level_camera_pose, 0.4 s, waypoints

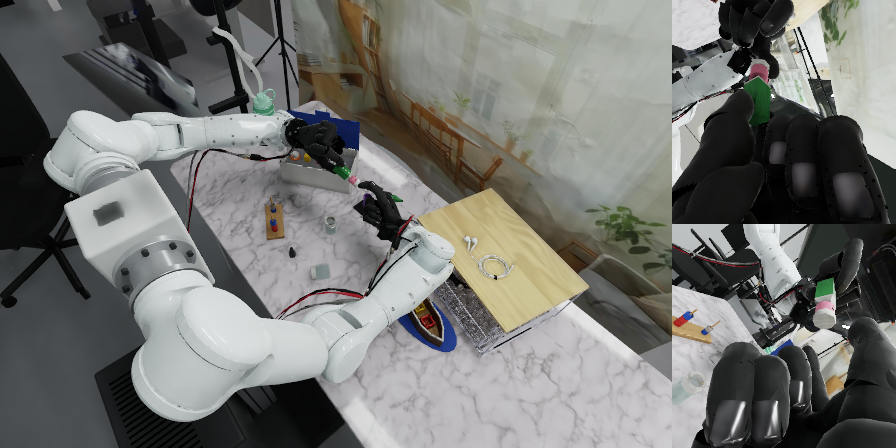R 70 687 627, -50 -69 53, 29 -71 -65, 44, tips -7 -117 195, 14 -161 196, 11 -119 114, 15 -111 103, 21 -115 96. L 6 637 652, 54 52 -66, 56 -81 -19, 16, tips -22 142 199, -17 156 197, -11 118 119, -7 114 105, 2 117 92. Camera 964, 0 80 60, 100 0 0
R518672407450431553529429435044t500500500i500500500m500500500r500500500l500500500 L501659413554552434556419481016t500500500i500500500m500500500r500500500l500500500

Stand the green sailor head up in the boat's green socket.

R517672406450432553525430433035t501499500i501501499 L501659413553552433558420484000
